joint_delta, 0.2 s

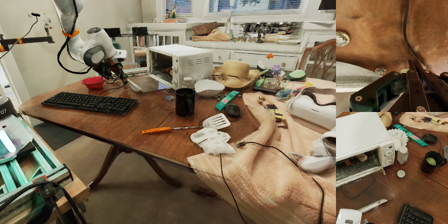R joints 17 36 7 -127 20 195 6, 605 221 22, 46 17 -87, 4 98 21, 0. Camera 12 -657 353, 66 59 -47, 66 -75 -2

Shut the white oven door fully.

R572456425500519444500501
